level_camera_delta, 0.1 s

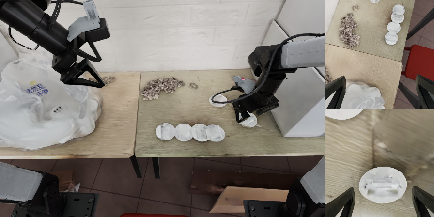R 287 520 380, -1 100 1, 93 1 36, 80. L -162 287 352, 52 84 14, 28 -1 -96, 97. Camera 552, -1 78 62, 100 2 0

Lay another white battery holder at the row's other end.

R500513500498500500501 L500500500500500500501
